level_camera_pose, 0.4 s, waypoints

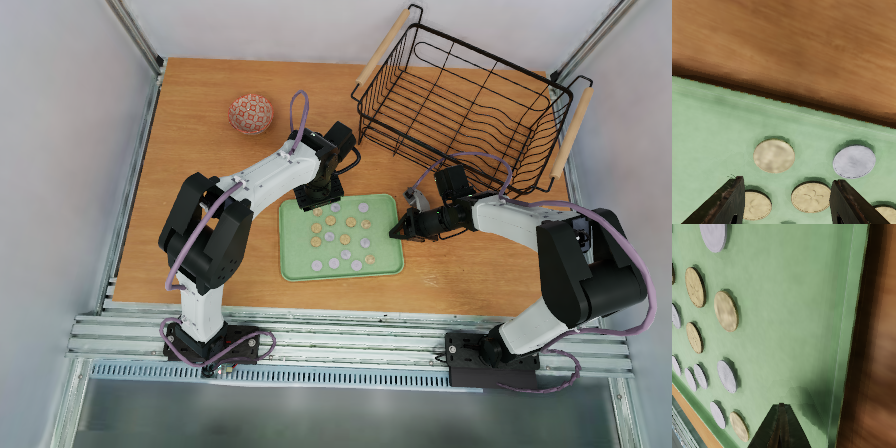R 151 804 237, -70 71 -5, 71 71 6, 0. L -29 777 306, 1 100 0, 95 -1 32, 40. Camera 823, 1 95 31, 100 -1 0
R538701309430571495571571506000 L493694326501600500595499532040

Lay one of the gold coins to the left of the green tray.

R538704306430571493571570504000 L492698325499600498595502530039
